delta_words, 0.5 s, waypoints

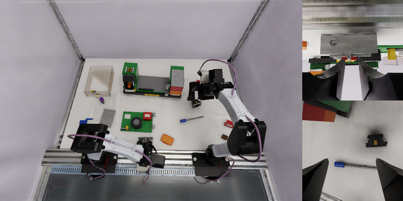R 254 818 489, -32 82 47, 94 24 24, 89. L -42 912 258, -2 87 50, -100 -2 -1, 26. Camera 956, 0 87 50, 100 1 0

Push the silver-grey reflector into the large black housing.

R right 0 tipaway 0 L right 5 down 5 away 2 tipright 1 open 1
